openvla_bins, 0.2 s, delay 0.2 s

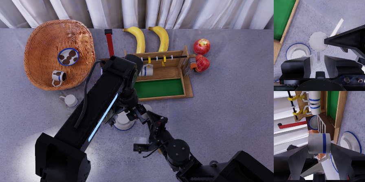R 44 92 704, -46 -65 60, -3 69 72, 44. L -2 80 691, 24 57 79, 48 64 -60, 24. Camera 804, 1 -40 -92

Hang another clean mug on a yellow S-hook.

131 124 131 121 121 140 0 119 115 109 131 129 129 74
